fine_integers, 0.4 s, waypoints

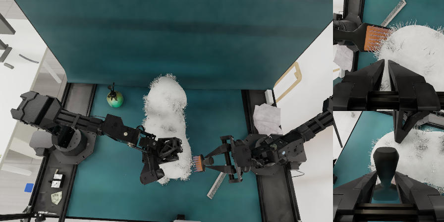R -110 -143 306, -9 88 -47, 98 17 14, 22. L -100 -29 277, -12 -65 -75, -23 75 -62, 0. Camera -256 8 1010, 43 1 -90, 5 -100 2
-10986,-14319,30625,-13523,-17549,-9720,2247,-9953,-2936,27708,2572,-27624,10134,0

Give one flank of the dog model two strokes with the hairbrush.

-14708,-15856,30775,-13596,-18803,-9019,92,-9851,-3215,28262,2702,-27830,9751,0
